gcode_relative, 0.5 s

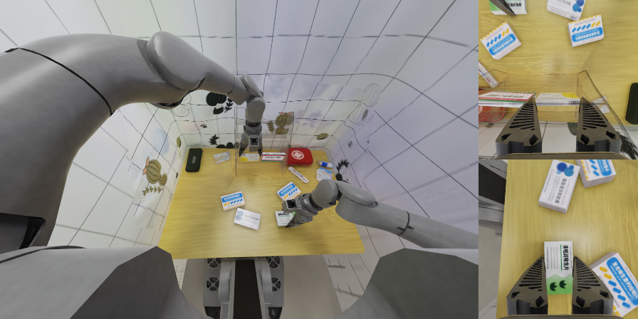R 229 -214 18, -1 18 -98, 100 4 0, 73. L 542 -34 140, 5 -1 -100, -4 100 -1, 111. Base. Head 0 53. Camera 53 25 745, 60 1 -80, 1 -100 0

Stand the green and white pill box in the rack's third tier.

T1 G91 G1 X0.4 Y-1.7 Z-0.5 A-0.2 B-0.1 C0.1 S61.9
T2 G91 G1 X0.0 Y-0.8 Z-7.0 A-0.2 B0.1 C-0.2 S120.0
